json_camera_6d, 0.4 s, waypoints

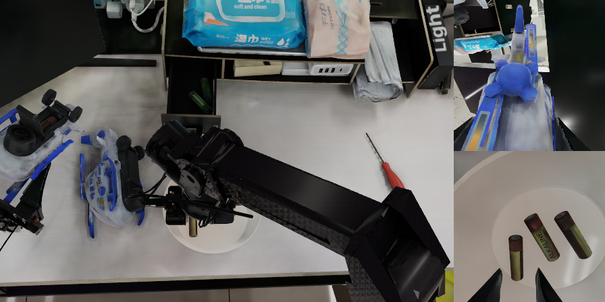R -49 109 851, -12 39 91, 99 -1 13, 29. L -290 6 738, 47 -77 43, -86 -51 2, 71. Camera 849, 5 -45 -89
{"right": {"position": [-0.049, 0.109, 0.851], "rotation": [-0.062, -0.919, 0.389, 0.991, -0.010, 0.133], "gripper": 0.029}, "left": {"position": [-0.290, 0.006, 0.738], "rotation": [-0.207, 0.379, 0.902, -0.859, -0.512, 0.018], "gripper": 0.071}}

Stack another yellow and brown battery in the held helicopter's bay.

{"right": {"position": [-0.056, 0.116, 0.875], "rotation": [-0.054, -0.923, 0.382, 0.990, 0.000, 0.141], "gripper": 0.030}, "left": {"position": [-0.290, 0.006, 0.739], "rotation": [-0.209, 0.378, 0.902, -0.860, -0.511, 0.015], "gripper": 0.031}}
